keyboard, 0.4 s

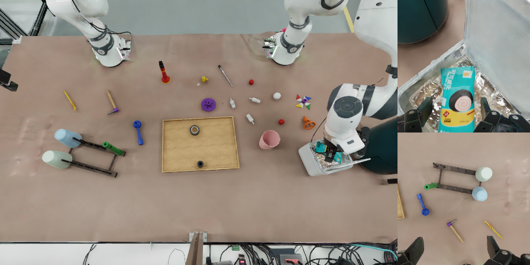R -556 432 293, -1 100 8, -100 -1 5, 85. L 570 826 203, 37 91 -18, -43 0 -90, 67. Camera 933, -2 94 34, 100 2 0

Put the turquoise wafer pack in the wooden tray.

L> x1
